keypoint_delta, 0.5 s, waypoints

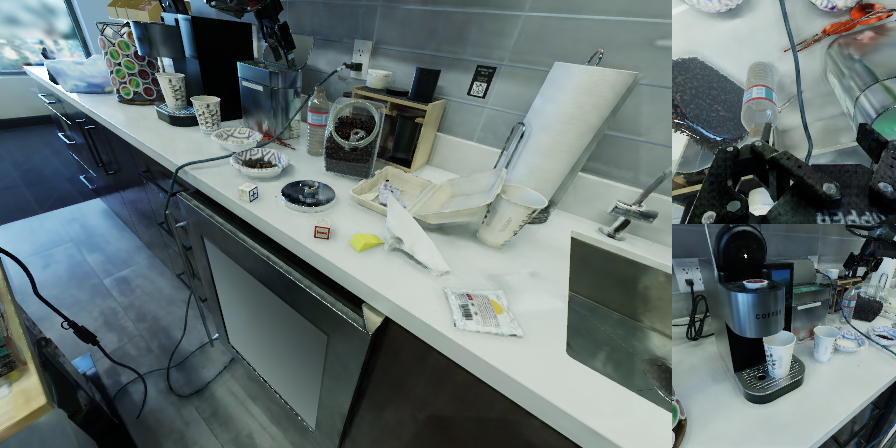R -131 82 853, 32 91 28, -54 -7 84, 88. Camera 326, 6 58 81, 100 -10 0

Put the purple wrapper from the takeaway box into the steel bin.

R617520328466513478518502492
